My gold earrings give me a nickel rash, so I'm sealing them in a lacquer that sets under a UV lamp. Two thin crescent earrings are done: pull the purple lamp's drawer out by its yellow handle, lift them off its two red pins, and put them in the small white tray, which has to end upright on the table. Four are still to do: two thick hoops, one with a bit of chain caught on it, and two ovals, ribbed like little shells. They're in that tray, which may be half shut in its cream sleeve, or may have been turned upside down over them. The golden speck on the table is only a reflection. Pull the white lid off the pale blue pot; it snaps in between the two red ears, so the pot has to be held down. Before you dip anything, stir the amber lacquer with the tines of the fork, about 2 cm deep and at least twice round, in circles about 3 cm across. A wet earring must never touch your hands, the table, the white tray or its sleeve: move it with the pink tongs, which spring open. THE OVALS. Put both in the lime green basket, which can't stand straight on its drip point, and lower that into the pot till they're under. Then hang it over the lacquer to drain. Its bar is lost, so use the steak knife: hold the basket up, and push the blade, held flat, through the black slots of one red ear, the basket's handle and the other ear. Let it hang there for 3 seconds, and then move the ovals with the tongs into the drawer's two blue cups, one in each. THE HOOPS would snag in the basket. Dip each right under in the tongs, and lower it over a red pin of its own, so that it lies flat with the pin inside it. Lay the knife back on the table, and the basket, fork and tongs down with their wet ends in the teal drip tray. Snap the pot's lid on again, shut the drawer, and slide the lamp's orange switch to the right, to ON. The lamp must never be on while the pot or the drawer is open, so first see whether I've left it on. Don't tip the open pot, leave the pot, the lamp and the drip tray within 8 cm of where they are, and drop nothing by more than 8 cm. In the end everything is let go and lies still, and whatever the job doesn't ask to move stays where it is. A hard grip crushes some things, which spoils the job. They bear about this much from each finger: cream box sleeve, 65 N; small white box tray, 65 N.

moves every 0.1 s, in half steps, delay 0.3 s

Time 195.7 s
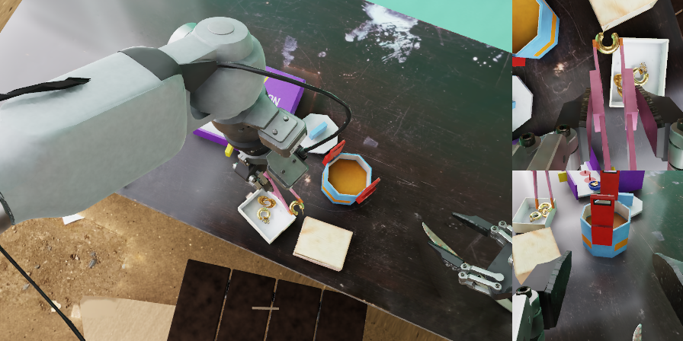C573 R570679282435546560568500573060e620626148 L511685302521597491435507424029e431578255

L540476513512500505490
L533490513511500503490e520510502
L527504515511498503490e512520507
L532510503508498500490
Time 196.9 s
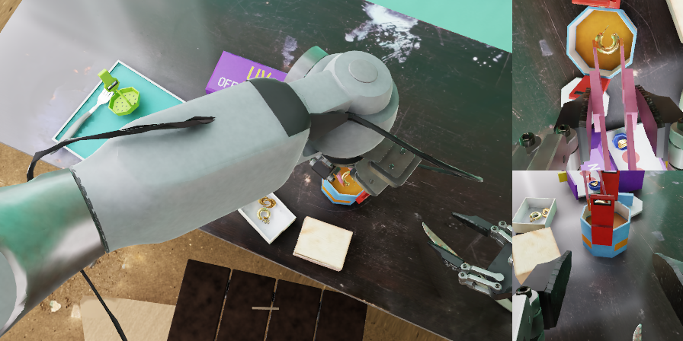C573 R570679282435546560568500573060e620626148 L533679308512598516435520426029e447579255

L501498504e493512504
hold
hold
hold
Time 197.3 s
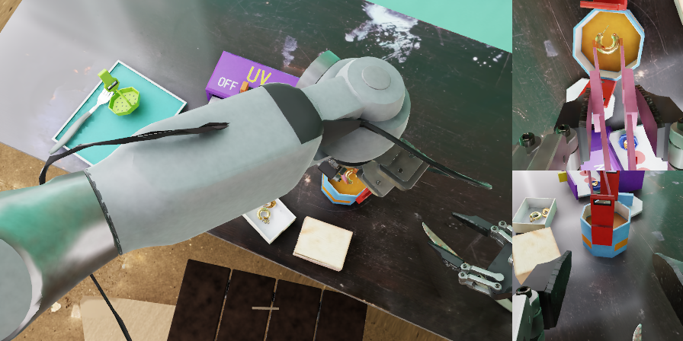C573 R570679282435546560568500573060e620626148 L535679309512598518435521427029e448581255

hold
hold
hold
hold
L500520500502498501490
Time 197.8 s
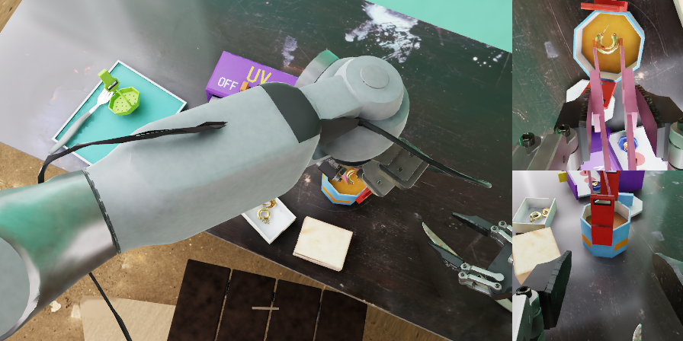C573 R570679282435546560568500573060e620626148 L535679309512598517435521427029e448581256

L498538501
L499534496
L499530496
L502526499e492530509
L501530498e493534511
L502526493
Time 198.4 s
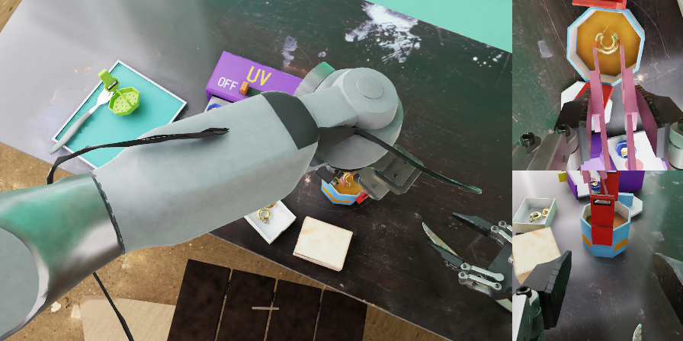C573 R570679282435546560568500573060e620626148 L534684309512598518436522426029e448584256

L502518499
L501514502
L501516502
L500516500e494522506
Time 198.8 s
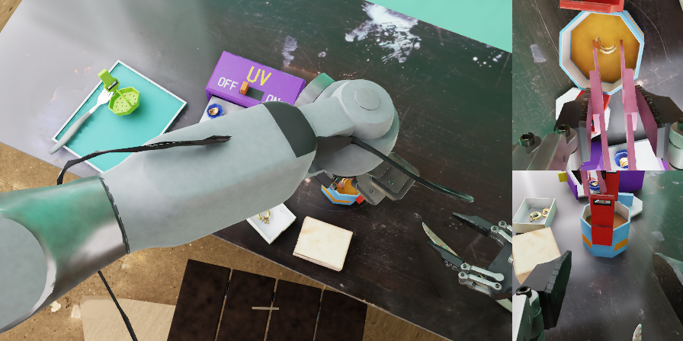C573 R570679282435546560568500573060e620626148 L535689309511598518435521427029e447588258

L500514500e494522506
L503506495
L501498498
L500496500
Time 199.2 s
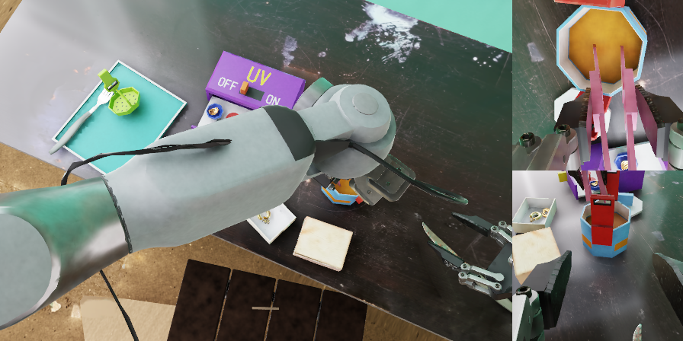C573 R570679282435546560568500573060e620626148 L534692309511598519435522427029e447591258

hold
hold
hold
L500472500
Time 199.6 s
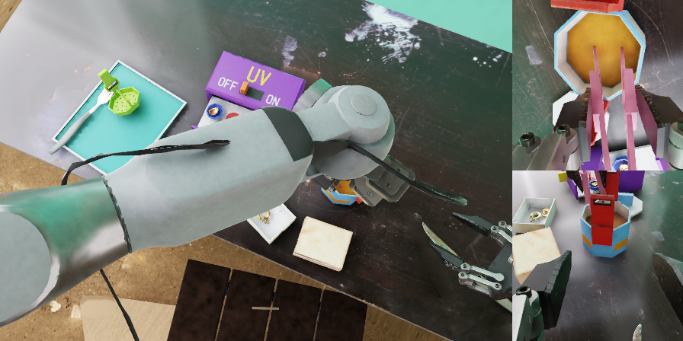C573 R570679282435546560568500573060e620626148 L535692309512598519436522427029e447592258

L500448500
L499430502501496498490
L489430499501494498490
L463452495496484493490e444488502
L441470491493474490490e420502506
L445488492491478492490
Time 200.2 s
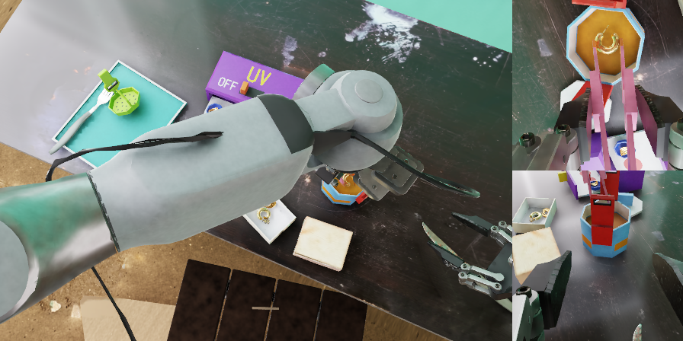C573 R570679282435546560568500573060e620626148 L534682309511598519437522425029e444588258

L450492486491480492490
L444488488491474490490
L446490495493478492490
L448494499493478490490
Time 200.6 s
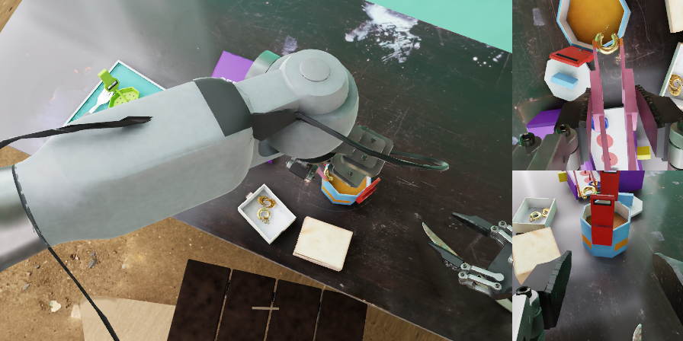C573 R570679282435546560568500573060e620626148 L523677308514598517451521416029e431586258

L442496501490472488490e433496487
L454500506494478494490e457486488
L455506516496478495490
L450512521491472490490
